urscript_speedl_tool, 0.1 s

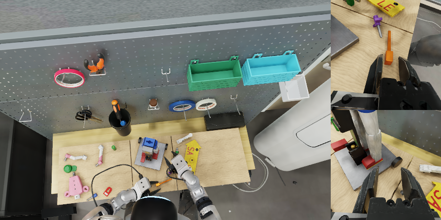R 27 1154 220, -54 42 73, 81 2 59, 37. L -26 1209 91, 81 49 32, 37 -1 -93, 28. Camera 1257, 1 93 36, 100 -1 0

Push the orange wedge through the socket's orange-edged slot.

speedl(in_tool([0.000, 0.000, 0.000, 0.00, 0.00, 0.00]), a=5) # right
rq_move(142) # right
speedl(in_tool([0.008, -0.013, -0.001, 0.00, 0.00, 0.00]), a=5) # left
rq_move(171) # left
